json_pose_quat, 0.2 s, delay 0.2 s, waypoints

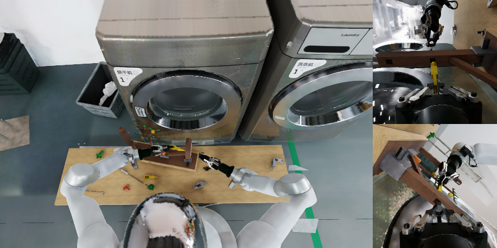R 462 -109 313, 49 87 9, -60 26 75, 25. L 521 55 316, 22 -97 -4, -1 3 -100, 6. Camera 41 -41 1491, 47 1 -88, -3 -100 -2
{"right": {"position": [0.462, -0.109, 0.313], "rotation": [0.426, -0.066, 0.671, 0.603], "gripper": 0.025}, "left": {"position": [0.521, 0.055, 0.316], "rotation": [0.076, -0.083, 0.715, -0.690], "gripper": 0.006}}

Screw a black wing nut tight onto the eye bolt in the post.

{"right": {"position": [0.474, -0.101, 0.313], "rotation": [0.442, -0.092, 0.620, 0.642], "gripper": 0.000}, "left": {"position": [0.521, 0.055, 0.317], "rotation": [0.077, -0.083, 0.715, -0.690], "gripper": 0.000}}
